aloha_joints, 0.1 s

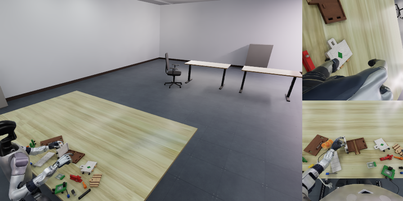R joints 27 -24 -31 -37 -43 -12 4, 244 -251 216, 73 29 -62, 68 -20 71, 46, tips -1 66 137, 0 126 134, -11 81 86, -26 81 86, -39 85 77. L joints -20 36 -47 32 -34 -36 9, 344 89 116, 26 -96 5, 96 26 4, 34, tips 1 74 135, 1 122 135, 12 82 88, 27 82 88, 40 86 79. Camera -206 -1270 1109, 76 50 -41, 55 -84 0
[-0.357, 0.631, -0.820, 0.567, -0.598, -0.623, 0.163, 0.37, 0.001, 0.074, 0.135, 0.001, 0.122, 0.135, 0.012, 0.082, 0.088, 0.027, 0.082, 0.088, 0.040, 0.086, 0.079, 0.478, -0.422, -0.548, -0.652, -0.759, -0.211, 0.064, 0.50, -0.001, 0.066, 0.137, 0.000, 0.126, 0.134, -0.011, 0.081, 0.086, -0.026, 0.081, 0.086, -0.039, 0.085, 0.077]

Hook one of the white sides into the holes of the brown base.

[-0.363, 0.626, -0.813, 0.594, -0.607, -0.638, 0.141, 0.00, 0.001, 0.073, 0.135, 0.001, 0.122, 0.135, 0.012, 0.082, 0.088, 0.027, 0.082, 0.088, 0.040, 0.086, 0.079, 0.478, -0.422, -0.548, -0.652, -0.759, -0.211, 0.064, 0.49, -0.001, 0.066, 0.137, 0.001, 0.127, 0.134, -0.011, 0.081, 0.086, -0.026, 0.081, 0.086, -0.039, 0.085, 0.077]
